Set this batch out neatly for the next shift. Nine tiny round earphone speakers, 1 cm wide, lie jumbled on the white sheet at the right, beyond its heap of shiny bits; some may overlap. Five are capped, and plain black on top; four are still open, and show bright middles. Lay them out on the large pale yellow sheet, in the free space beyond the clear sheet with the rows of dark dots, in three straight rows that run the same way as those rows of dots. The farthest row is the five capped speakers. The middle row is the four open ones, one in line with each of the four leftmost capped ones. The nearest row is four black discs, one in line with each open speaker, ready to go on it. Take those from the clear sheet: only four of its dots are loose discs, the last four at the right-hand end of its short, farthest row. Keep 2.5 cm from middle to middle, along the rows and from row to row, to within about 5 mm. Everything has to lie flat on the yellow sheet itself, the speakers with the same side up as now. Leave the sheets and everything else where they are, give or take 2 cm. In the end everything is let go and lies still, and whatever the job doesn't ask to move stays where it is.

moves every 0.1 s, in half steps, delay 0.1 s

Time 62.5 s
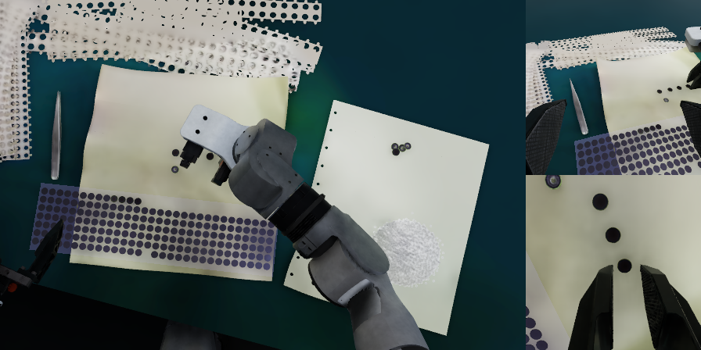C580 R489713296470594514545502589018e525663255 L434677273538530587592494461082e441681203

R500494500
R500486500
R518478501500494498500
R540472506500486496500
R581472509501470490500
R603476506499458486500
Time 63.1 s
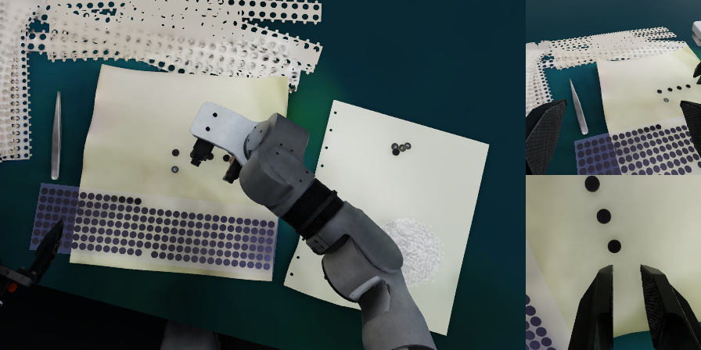C580 R495709296471595512541501591018e531662256 L434677273538530587592494461082e441681203

R632482504499444482500
R644490499495436480500
R658494501495432480500
R654498501493430482500
R646502503495438484500
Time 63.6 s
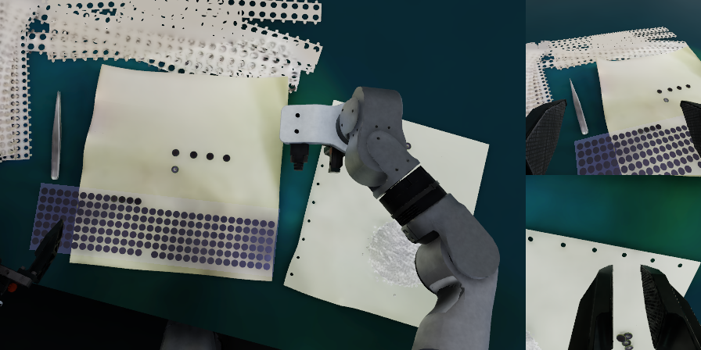C580 R528706299485599503501497600018e552656257 L434677273538530587592494461082e441681203

R635506506495446486500
R603508508499460490500
R581514507500472492500
R542518503500486496500
R524518499
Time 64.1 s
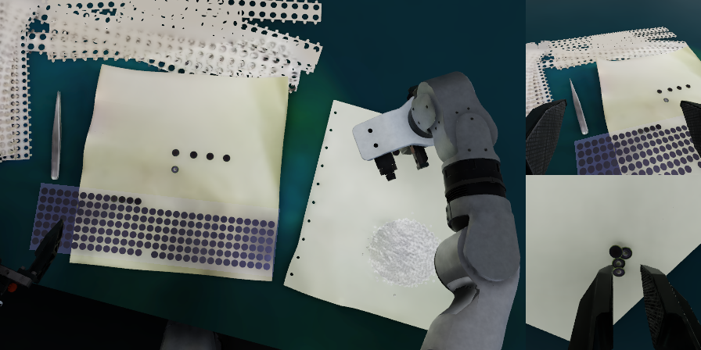C580 R551710300494600496466501594018e555653257 L434677273538530587592494461082e441681203

R518508499
R510500501
R508496504
R506494506
R504494506
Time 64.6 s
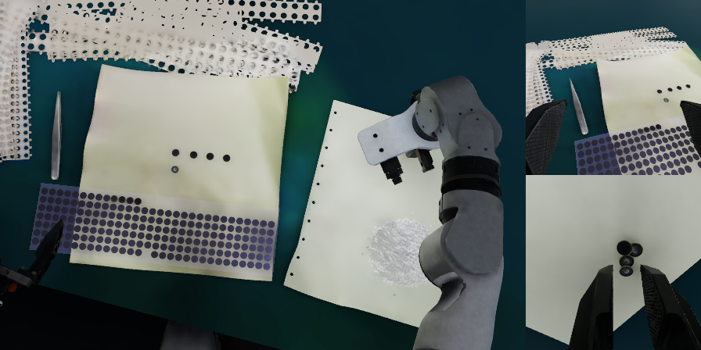C580 R553712299495600496465502594018e552653258 L434677273538530587592494461082e441681203

R504494504
R504496504
R502496502
R502498502
hold
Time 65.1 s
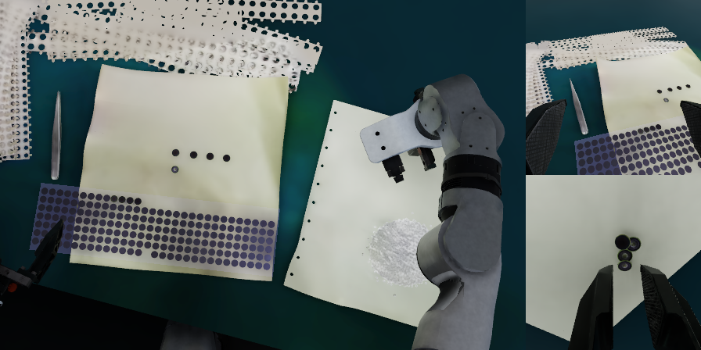C580 R554711299496600496466502594018e551652259 L434677273538530587592494461082e441681203

hold
R498504500
R496512498
R496514498
R500514498
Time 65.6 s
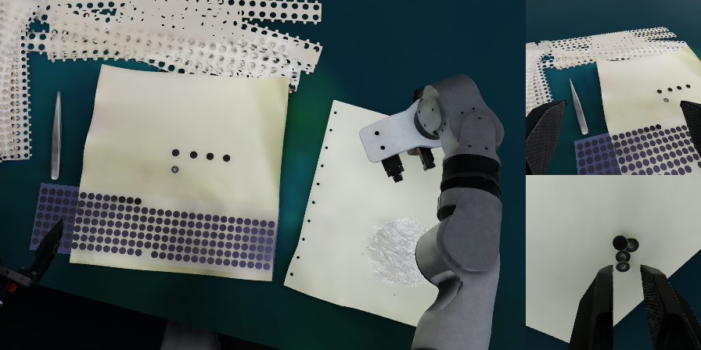C580 R553712300495600497466501594018e551652259 L434677273538530587592494461082e441681203

R502512496
R504510496
R504508496
R502506496
R502506496498500500488
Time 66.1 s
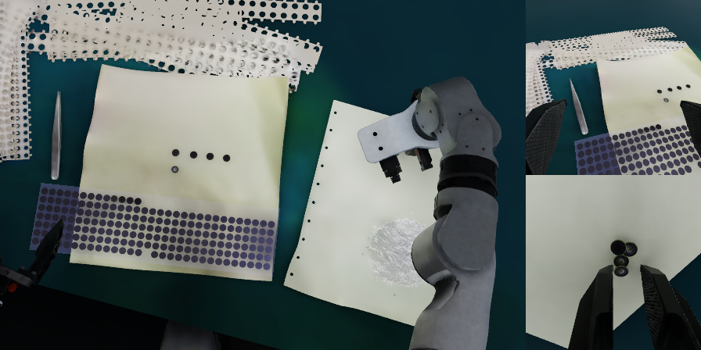C580 R553713300495600498466500594018e550653259 L434677273538530587592494461082e441681203

R502506496498500500488
R502504498498500500495
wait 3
R500496500
R500490500
R500480500
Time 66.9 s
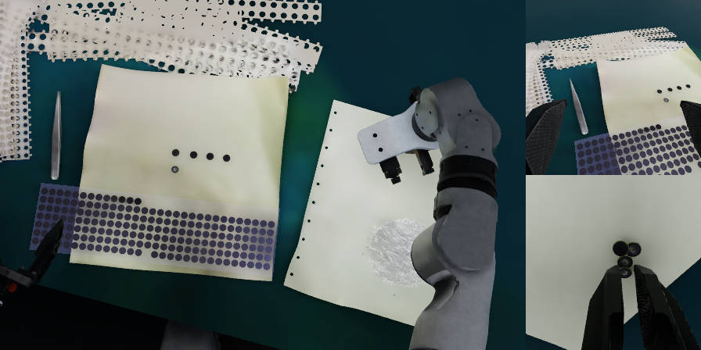C580 R553713299495600497466501594009e550653259 L434677273538530587592494461082e441681203

R500472502
R500474506
R496482508
R490488507506500504500
R488492507e488494507
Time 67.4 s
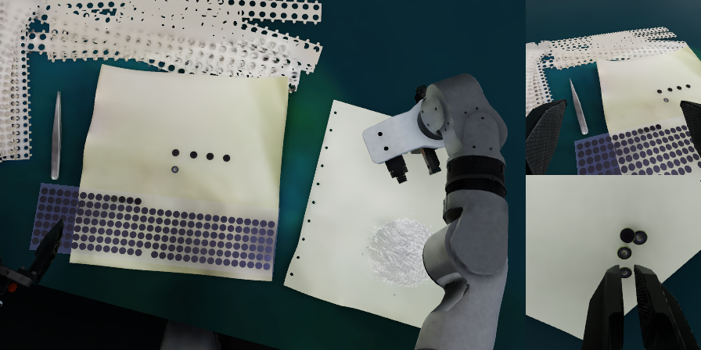C580 R555711299497600495466503594009e553652258 L434677273538530587592494461082e441681203

R487490509e473492514
R494492506e469494516
R498492504e471498514
R498494504e471500512
R496494504e469502514
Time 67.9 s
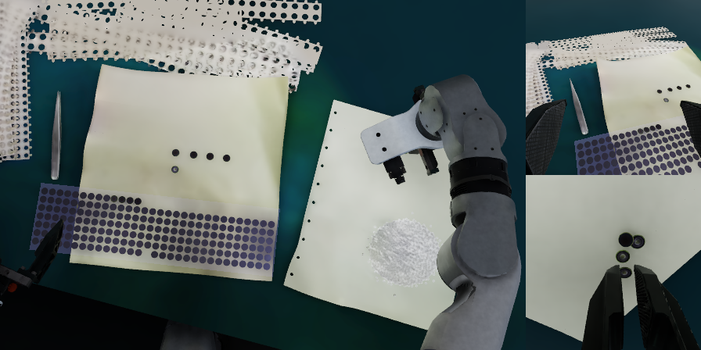C580 R554710299496600496466502594009e555651257 L434677273538530587592494461082e441681203

R498498504e465504514
Re467504514
Re467504512
Re471506512
Re471506510
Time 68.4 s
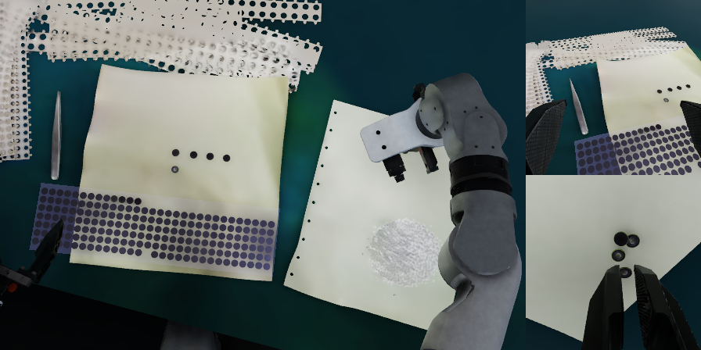C580 R553710299495600497466501594009e555651257 L434677273538530587592494461082e441681203

Re471508510
Re471506510
Re471506510
Re471508510
Re471508510
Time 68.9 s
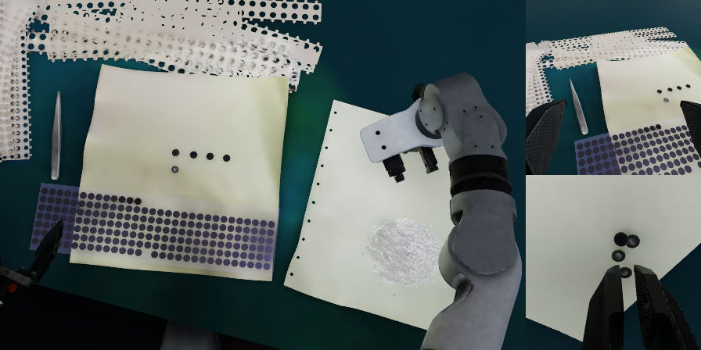C580 R553710299495600497465501594009e555651257 L434677273538530587592494461082e441681203

Re471508510
Re471508510
Re471508510
R484492495498506500500
R466484494498510502500
R419482489499522510500
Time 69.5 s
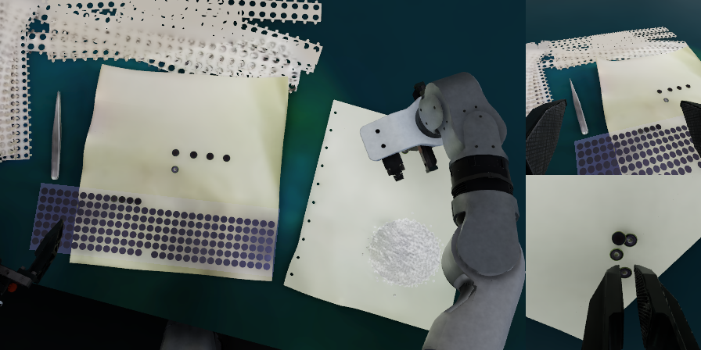C580 R553709300496600498468501595009e556650257 L434677273538530587592494461082e441681203

R383486487501530516500
R353488483501542518500
R335494480501550520500
R316494479501554522500
R319492481501558522500
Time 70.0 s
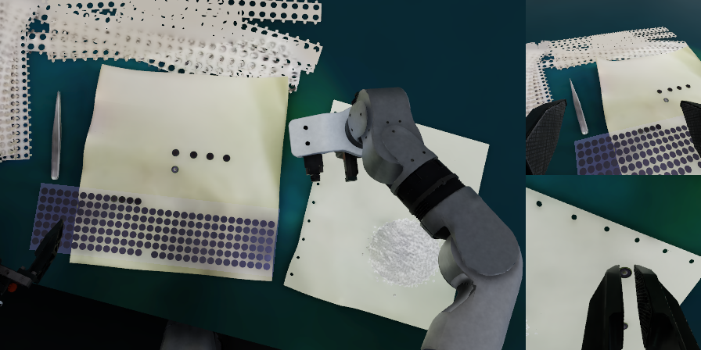C580 R524707296485599500493499600009e552651258 L434677273538530587592494461082e441681203

R327494482501560522500
R337498484501560520500
R359502488499554518500
R379508491499550514500
R418514499501536510500
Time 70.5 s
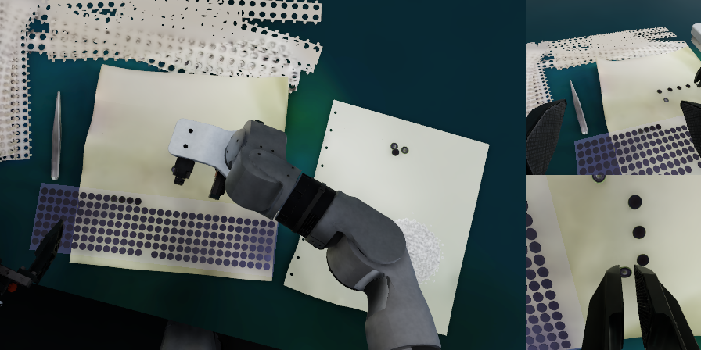C580 R484708291471595509532500595009e527657258 L434677273538530587592494461082e441681203

R446522499500526506500
R479522509504514502500
R488518507502506502500
R496508506
R494502502
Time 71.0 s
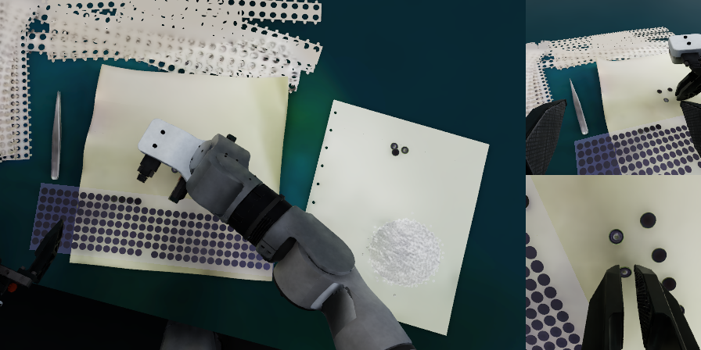C580 R476712291470595512546504588009e515656254 L434677273538530587592494461082e441681203

R494500500
R496500500
R496500498
R496500498
R496500498
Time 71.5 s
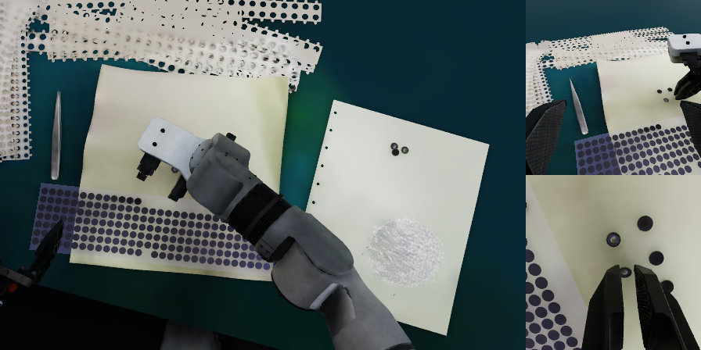C580 R475712291469594513546503589009e515656254 L434677273538530587592494461082e441681203

hold
hold
R500500500502498500510
R500500500502498500510
R498500498500500500506
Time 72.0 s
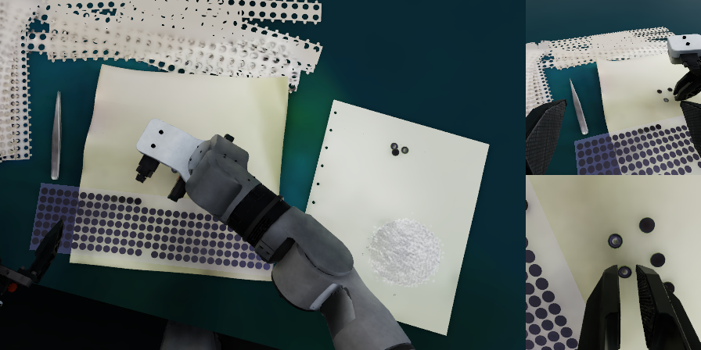C580 R475713291469594513545502589014e515657254 L434677273538530587592494461082e441681203

R502498502
hold
R498496502
R498490502
R498484502
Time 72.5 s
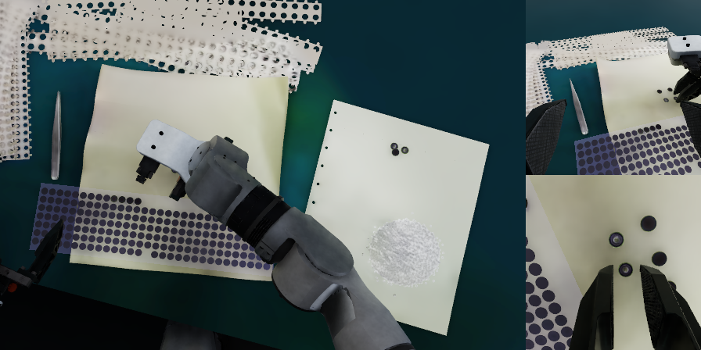C580 R475713291470594514546502589018e515657254 L434677273538530587592494461082e441681203

R516478501500496500500
R532476502500494500500
R570478504498486496500
R594482498496478494500
R628488498495472490500
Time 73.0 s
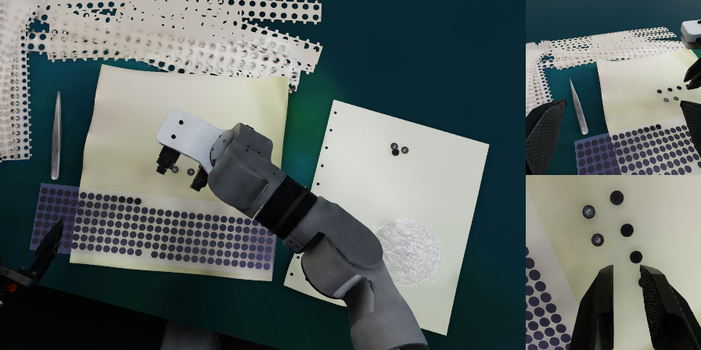C580 R485708294471595514543500590018e525657257 L434677273538530587592494461082e441681203

R638494492494466492500
R650498495492464492500
R654498497492462492500
R652502501492462494500
R653504507494464494500
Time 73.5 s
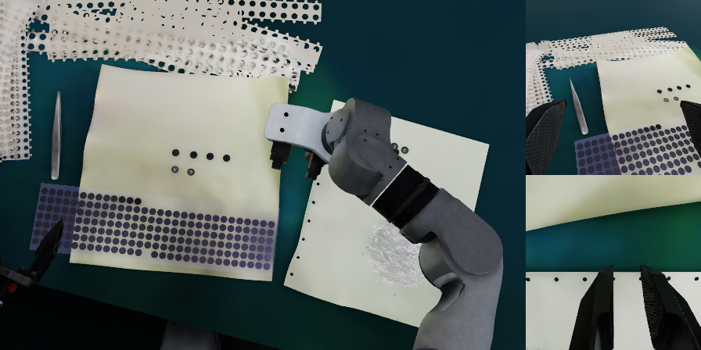C580 R522706296478597506522499597018e553653257 L434677273538530587592494461082e441681203

R641506512496468494500
R633508512498474492500
R599516508500482494500
R576520505500490496500
R544522501
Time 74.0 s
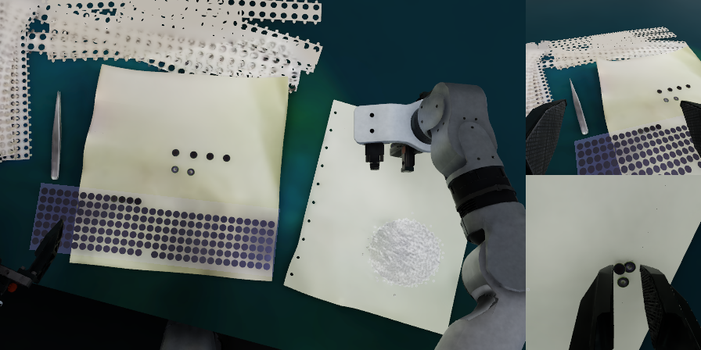C580 R548708299482598499501501600018e561651254 L434677273538530587592494461082e441681203

R522522501
R514514499
R512506499
R510502497
R508502498
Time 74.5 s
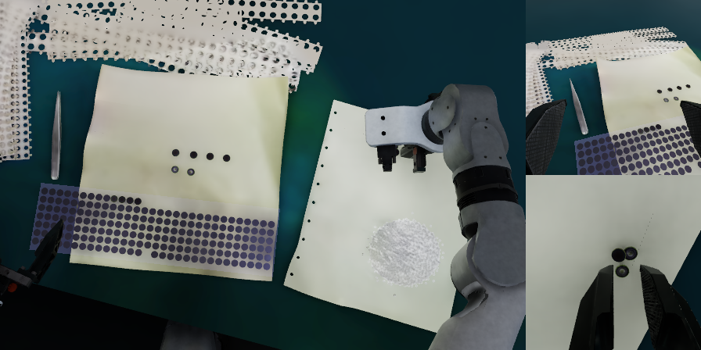C580 R551711299482598498499501600018e559652255 L434677273538530587592494461082e441681203

R510502497
R510502499
R508500500
R504500500
hold
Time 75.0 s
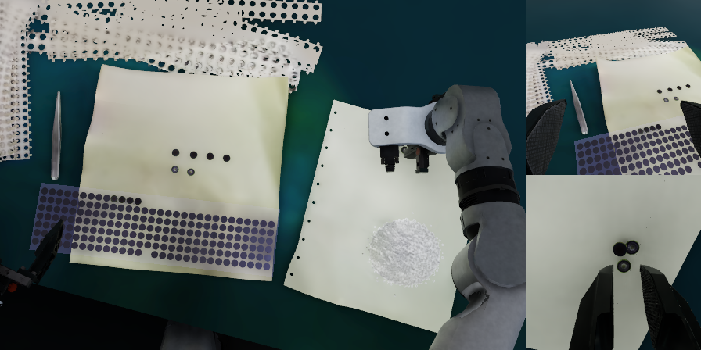C580 R553711298483598498500502600018e559652255 L434677273538530587592494461082e441681203

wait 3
R500506500
R498512500
R498512500
R498510500
R498508500
R498506500
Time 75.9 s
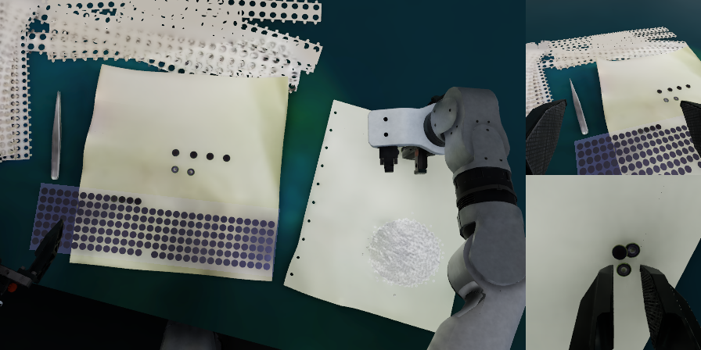C580 R552713299482598499501501600018e558653255 L434677273538530587592494461082e441681203

R498504500
hold
R500502500500498498488
R500502500500498498488
R498502502502498500495
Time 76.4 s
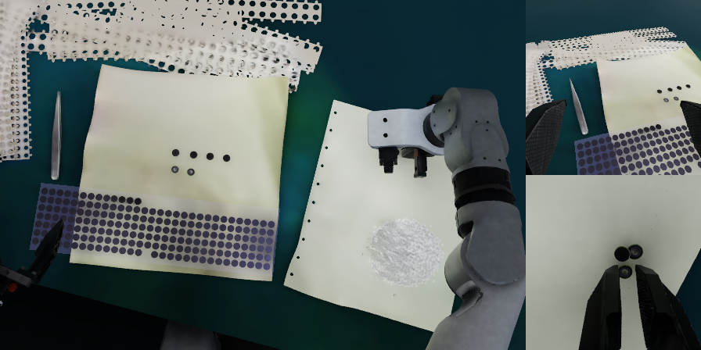C580 R552713298482598498501502600010e558653255 L434677273538530587592494461082e441681203

hold
hold
hold
R500494500
R500488500
